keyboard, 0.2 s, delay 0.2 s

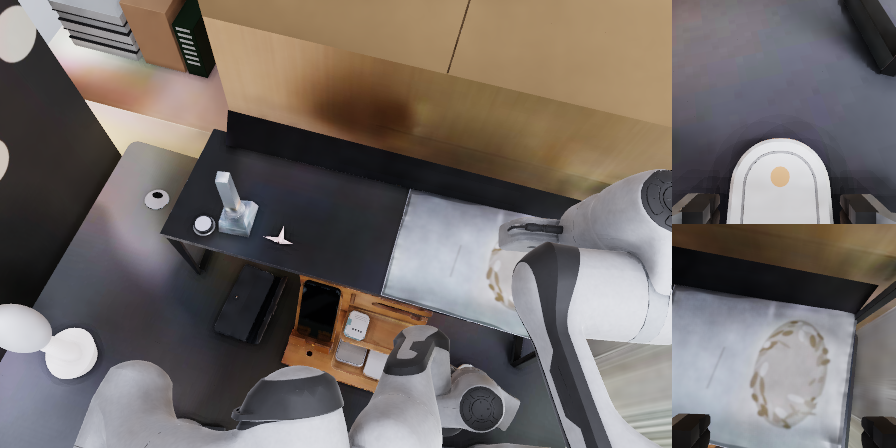R 344 700 296, 2 97 23, 100 0 -10, 78. L 292 1114 162, 17 94 29, 86 0 -52, 62. Camera 1133, 1 90 43, 100 -1 0

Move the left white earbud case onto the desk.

L> a11 r24 w9
